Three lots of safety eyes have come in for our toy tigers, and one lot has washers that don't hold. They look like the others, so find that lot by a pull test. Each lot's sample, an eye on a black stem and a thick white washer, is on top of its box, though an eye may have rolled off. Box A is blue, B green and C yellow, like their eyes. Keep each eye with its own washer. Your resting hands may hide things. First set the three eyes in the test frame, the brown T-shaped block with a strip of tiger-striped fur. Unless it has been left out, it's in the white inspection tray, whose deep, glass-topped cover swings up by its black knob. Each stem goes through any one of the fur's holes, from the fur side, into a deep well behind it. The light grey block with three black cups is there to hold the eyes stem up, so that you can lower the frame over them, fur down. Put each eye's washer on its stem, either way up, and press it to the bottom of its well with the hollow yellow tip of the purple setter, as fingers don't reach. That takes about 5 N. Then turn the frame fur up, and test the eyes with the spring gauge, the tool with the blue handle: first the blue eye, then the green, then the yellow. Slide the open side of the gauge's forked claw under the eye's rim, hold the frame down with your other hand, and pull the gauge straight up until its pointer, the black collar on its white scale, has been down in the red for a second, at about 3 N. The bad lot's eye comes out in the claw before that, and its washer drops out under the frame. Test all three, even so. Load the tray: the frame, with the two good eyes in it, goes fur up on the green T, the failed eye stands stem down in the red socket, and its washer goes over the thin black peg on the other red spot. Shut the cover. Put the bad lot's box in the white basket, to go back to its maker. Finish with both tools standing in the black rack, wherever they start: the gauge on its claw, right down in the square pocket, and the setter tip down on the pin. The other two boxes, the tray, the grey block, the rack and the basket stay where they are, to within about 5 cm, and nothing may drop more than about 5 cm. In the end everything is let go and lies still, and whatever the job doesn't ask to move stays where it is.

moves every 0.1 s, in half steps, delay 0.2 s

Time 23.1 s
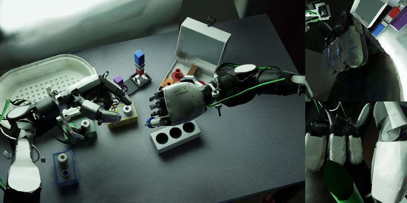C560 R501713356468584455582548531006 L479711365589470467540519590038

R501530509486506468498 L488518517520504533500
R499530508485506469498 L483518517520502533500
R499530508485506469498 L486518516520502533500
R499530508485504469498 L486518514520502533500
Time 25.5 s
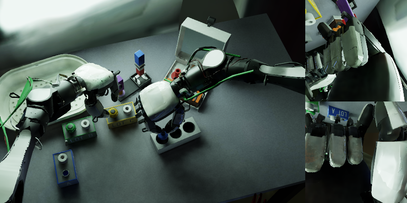C560 R504733360508572431599500511006 L469731379565571471541500591038

hold
R497504497496500499498
R496508494
R496508494496500499498
R499512497
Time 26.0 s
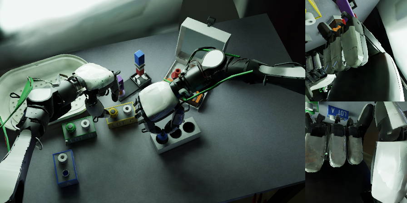C560 R503733359508571430599501512006 L469731379565571471541500591038

R501514503
R502516501
R502516501
R502516501
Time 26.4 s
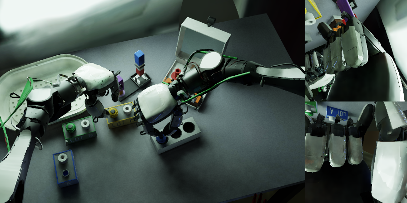C560 R503735358508570429599500511006 L469731378565571471541500591038

R500518500
R501524498
R500500500500500500498
hold
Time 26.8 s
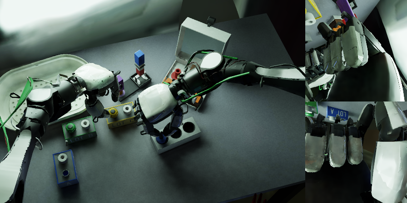C560 R503735358507568427599502511006 L469731378565571471541500591038

hold
R501504504
R502504505
R501498503
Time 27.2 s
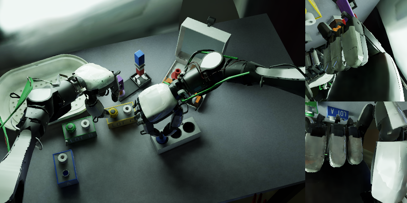C560 R503735358507568427599501511006 L469731378565571471541500591038

R501492503
R504496506
R508500507504500499498
R506504506
R505508504
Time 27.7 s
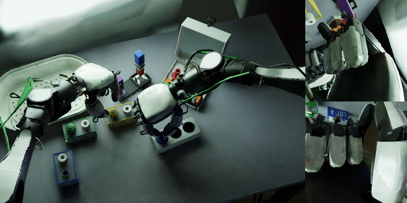C560 R503735359508569428599500511006 L469731378565571471541500591038

R501512503
R500512500
R502512501
R502514501
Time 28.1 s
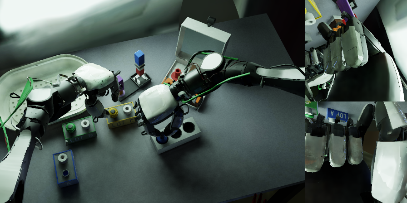C560 R504737359508570429599501511006 L469731378565571471541500591038

R501514503
R501514503
R502508501
R502506501
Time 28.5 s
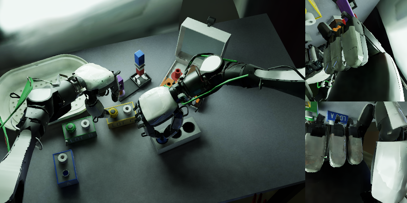C560 R503739359507570429599501511006 L469731378565571471541500591038

R501506503
R502504501
R502504501
R502504501
R503504503
R501504503
R502504501
R502504501
R502504501501500498521
R502504501501500498521
R502504501501500498515
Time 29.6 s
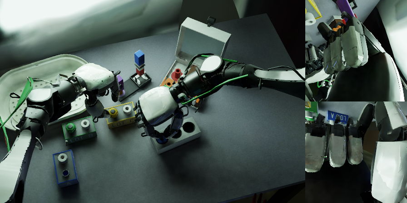C560 R503739359507569428599501511006 L469731378565571471541500591038

R499494497497500501510
R501494498497498501507
R501494498497498501506
R499496497497500501505
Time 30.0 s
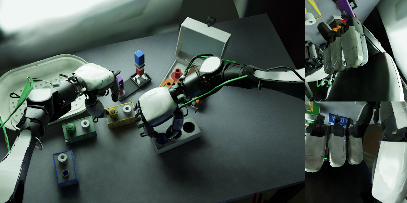C560 R504740359508570429599500511017 L469731378565571471541500591038

R498496499500500500505
R498476499 L500506500
R498458499 L500510500
R497452501 L502512501
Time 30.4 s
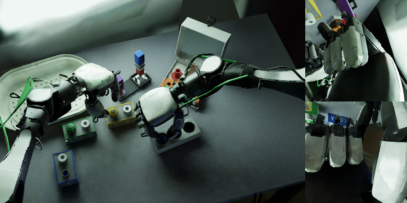C560 R504740360509570430599499511018 L469731378565571471541500591038

R501470504 L502508501
R502490505 L502514501502500501500
L502520501
L503522499
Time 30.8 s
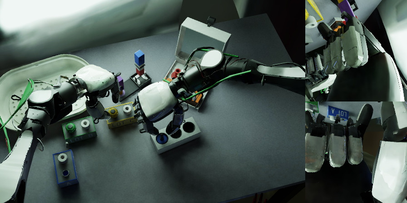C560 R503733360508571430599500511018 L469733379564571472541499591038

L503514499
L502512501
L502512501
L502514501
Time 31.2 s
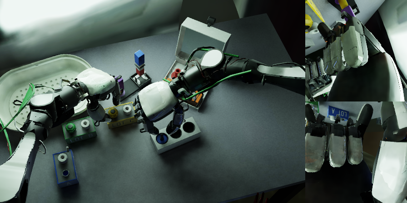C560 R503733360508571430599500511018 L469737378564571472541499591038

L503516499
L502514501
L502508501
hold
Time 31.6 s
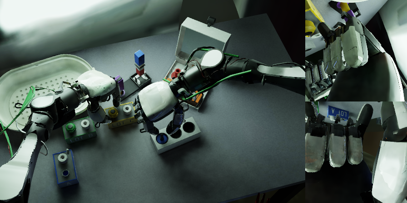C560 R503733360508571430599500511018 L469740378564571472541500591038

hold
hold
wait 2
L503502499499500502470
L503500499499500502470
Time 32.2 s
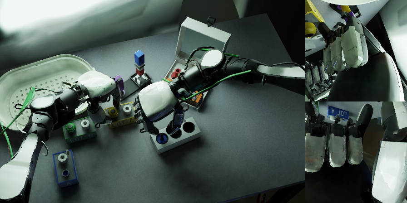C560 R503733360508571430599500511018 L469740378565571472541499591038

L500500500500500500478
L500498500500500500487
L500500500500500500487
L500500500500500500487
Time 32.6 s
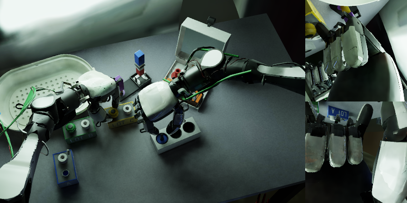C560 R503733360508571430599500511018 L469740379564571472541500591027

R497492497503500510500 L498488499
R496484494507500517500 L500478500
R494474487508500524500 L500462500
R495468485511500529500 L497452503
R495464483511502534505 L492450504
R495464483511502534505 L491450501
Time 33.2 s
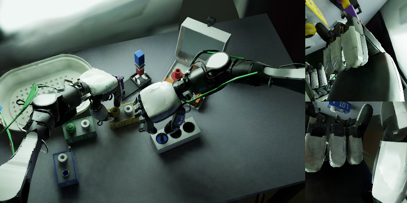C560 R501729358497577436598515514018 L471735378565570471541500591027

R497466484510502533505 L492446499501498498490
R495464483510500533505 L492444497499498496490
R496464482510500533505 L491454490493494483490
R494464481510500533505 L493466485489492471490
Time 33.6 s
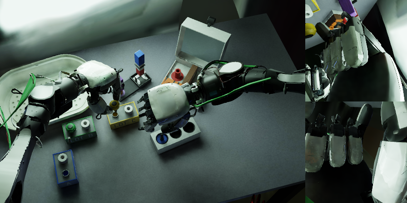C560 R500722356479580444592536517019 L470725378567569471540500592027

R494466481510498533505 L496474475485492465490
R493466483511498534505 L495476473485490465490
R491466482511498534505 L495478473485490463490
R492466480510498533500 L496480475484492462490
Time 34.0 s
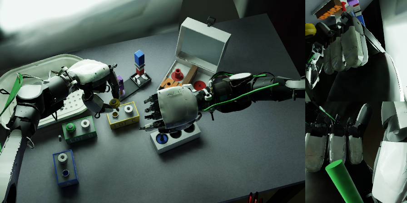C560 R498715353460579453580555523020 L472719374581550469536500593027

R492466480511498534505 L496482475484492462490
R492466480511498534505 L497482478485490463490
R490468480511496536505 L500482477484490462490
R488468481511496536500 L500480477484492462490
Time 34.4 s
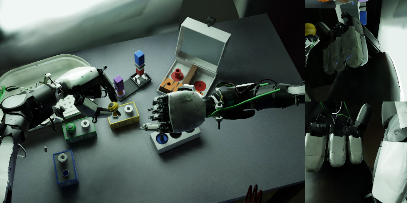C560 R497708351443572461566569530021 L471716369592524470531502595027

R486468478511496534505 L500480477485492463490
R488468481513498534505 L500482477485490463490
R486468480513496534505 L500482477485490463490
R484470479513496534500 L500482477485492463490
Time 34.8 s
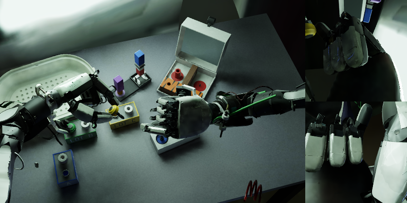C560 R495701348427560467547579539022 L472713364596496474526506596027

R471482486510496527500 L502480475484492462490
R459496490505496517500 L502482475484492462490
R468504495502498507500 L505482474484492462490
R483500494 L502482475485492463490
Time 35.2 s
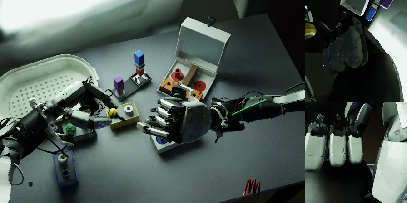C560 R490698346418549469532583546023 L472709360594470481523511597027

R495500496 L504480476485492463490
L502480475484492462490
L505480474484492461490
L505482474484492462490
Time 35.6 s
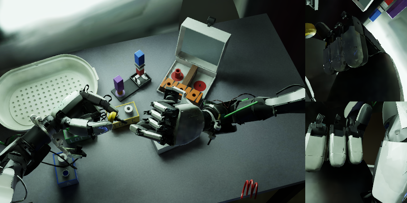C560 R488698345418548468531583546023 L473706355583446491521516596027

L504482478485492465490
L503484480489492471490
L499486485492494476490
L497490490495496485490
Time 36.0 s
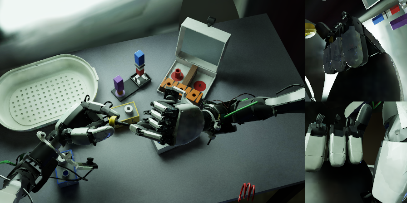C560 R488698345418547469531583546023 L475703351569427501521521596026

L498492493496496488490
L500490489493496485490
L500488487492496480490
L500488487492496480490
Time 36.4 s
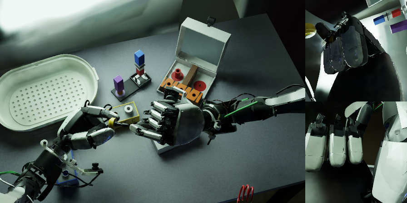C560 R488698345418547469531583546023 L475702349561421506521523595026

L500492494496496488490
L499496496
L498496499
L497496501
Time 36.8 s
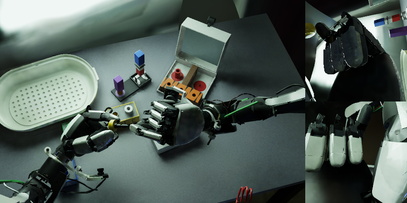C560 R488698345418547469531583546023 L475701347553416510521525595026

L497496501
L496498501
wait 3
R493498502
R489494502497498501500
R482498504
R478504501
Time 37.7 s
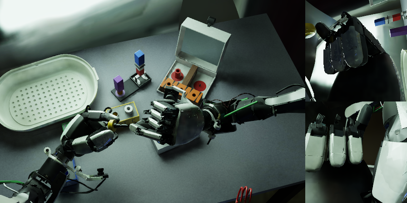C560 R487697346417547469530583546023 L475700347553416510521525595026

R477506500
R485504499
R487504500
R487506500
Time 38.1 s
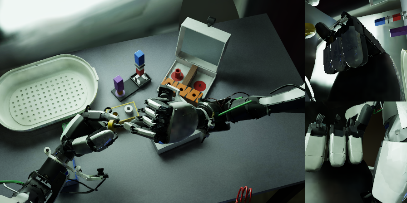C560 R484698347417547468529584546023 L475700347553416510521525595026

R483504500
R483506500
R487504500
R494504500
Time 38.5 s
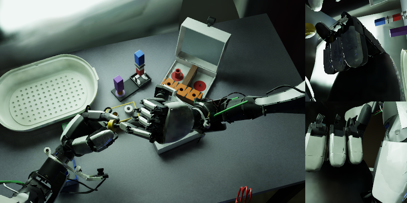C560 R482698347417546468529584546023 L475700347553416510521525595026

hold
hold
hold
R498500499500500500475
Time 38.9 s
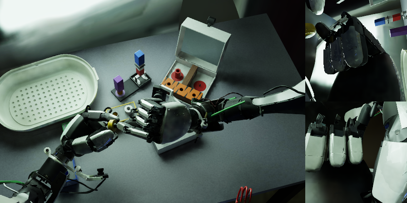C560 R481699347417546468529584546023 L475700347553416510521525595026

R498500499500500500475
R500502500500500500485
R502504501
R502504501
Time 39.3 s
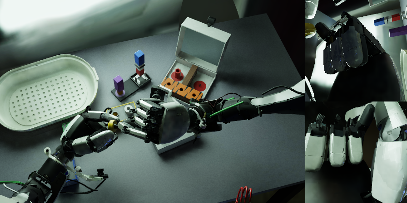C560 R480698346417546468528584546006 L475701347554416510521525595026

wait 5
L500498500500500500521
L500498500500500500521
L500498500500500500517
L500500500502500501510
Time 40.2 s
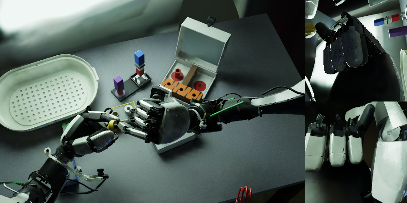C560 R480698346417546468529584546006 L475701347553416511521525595031

R498496499 L502502501499502502508
R498494499 L504504499499502502506
R498494499 L504504499499500502505
R499496497 L502504501500500500505
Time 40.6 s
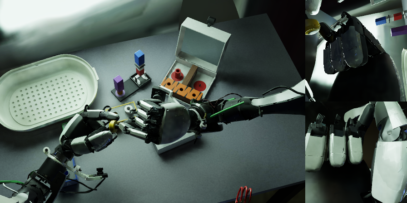C560 R480699347417547468530584546006 L475700347553416510521524595037

L500502500500500500505
R509504503496502492498 L484506503500500500505
R520512509493506483498 L466510505500500500505
R535522521490512473498 L451516508502500507500
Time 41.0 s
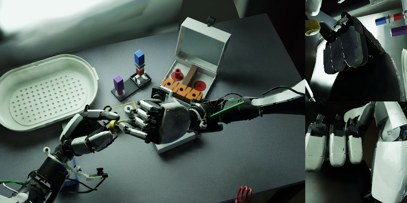C560 R481699347418548468531584545005 L474700347553416510521524595037

R544528526487514466498 L446518509504502512500
R550532528485514463498 L456514510511506523496
R551530531487516464498 L468512512517508531500
R551530531487516464498 L476508513520508534500
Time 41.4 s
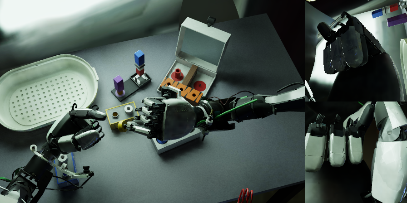C560 R487704350427561468550579535005 L465703349559420507520524595038

R551530529485516463498 L480506514519508536500
R551528529487516464498 L483508513517510536500
R549528530487516464498 L483508513517510536500
R547526529487514464498 L483508513517508536500
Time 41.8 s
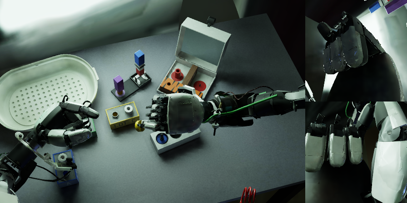C560 R496711354441574467572566522005 L461704351577436494521517596038

R547528529489514464498 L483508511517508536500
R547528529491514465498 L483508511518508534500
R547528529489516464498 L481508512518508534500
R547528529490514463498 L483508513517508536500
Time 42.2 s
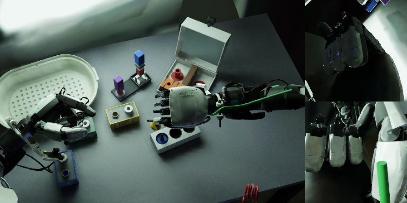C560 R505717359457582463587549508005 L458706353589457483524511597038

R547528529490514463498 L483510513517510536500
R546528533491514465498 L483512513517510536500
R546530533491514465498 L481512512517508536500
R544530532494512464498 L483512511517508536500
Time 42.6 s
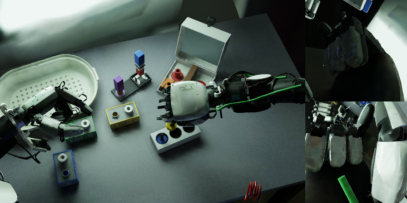C560 R513723362475586455597526495005 L455709356595482473528505596038

R542530536496510465498 L481512510517508536500
R530536530500506475498 L481512512518508534500
R519546524504502482498 L481514512516508533500
R507532505499502491498 L483516511515508535500
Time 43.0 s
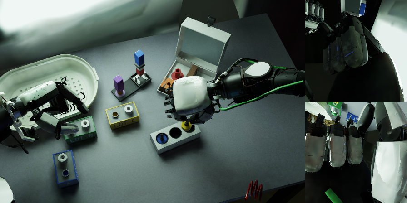C560 R522728368490587451599504486005 L451711358594509468533501595038

R501516498 L483516511515508535500
L484516509516508533500
L484518509518508534500
L484518509518508534500
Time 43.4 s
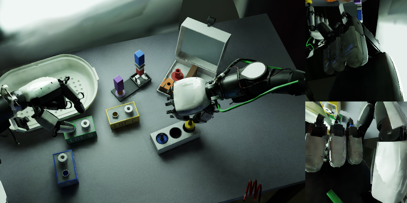C560 R523733368493587451599500485005 L448715361587535465538499592038

L484518509516508533500
L484520509515508535500
L484522509515508535500
L484522509516508533500
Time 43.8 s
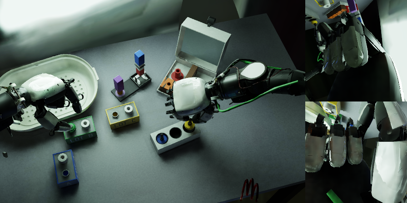C560 R523733368493587451599500485005 L445720363573559466544498590038

L484522509516508533500
L484524509516506533500
L488522509515506531500
L492516504510504520500
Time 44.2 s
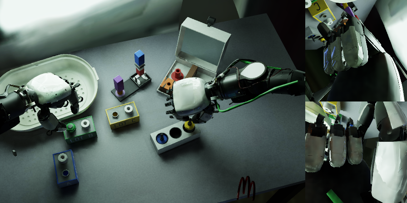C560 R523733368493587451599500485005 L442724365555578470549498587038

L496514501504502512500
L496514501502500507500
L496516501502502505500
L498516499502502505500
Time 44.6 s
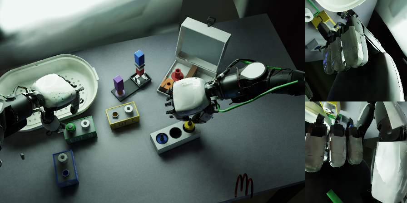C560 R523733368493587451599500485005 L440727366546585473551499586038

L502516501
L499516502501500504500
L502512501
L504506501
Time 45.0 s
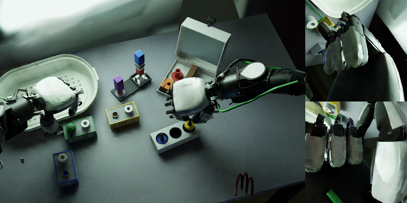C560 R523733368493587451599500485005 L439730366543587474552500585038

hold
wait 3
R500502500
R500506500
R500510500
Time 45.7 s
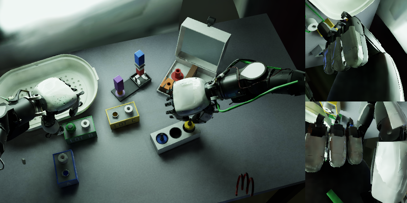C560 R523733368493587451599500485005 L439731366542587474552500586038

R500514500
R501516498
R501518498499500502498
R501518498
